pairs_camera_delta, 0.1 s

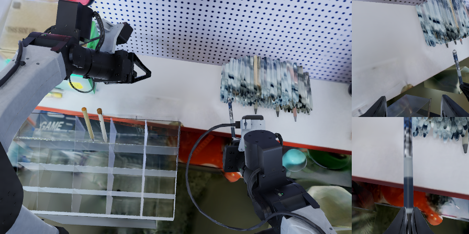R 152 63 687, -10 -37 92, 99 -2 10, 7. L -89 -105 648, 66 5 75, 74 7 -66, 49. Camera 701, 4 -46 -89

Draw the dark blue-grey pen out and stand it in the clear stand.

R: position x=-28 y=-34 z=-7 rotation rx=+7.3 ry=-6.1 rz=-9.4 grip=-7 | L: position x=+38 y=-14 z=+5 rotation rx=-7.2 ry=+7.1 rz=-2.9 grip=+1
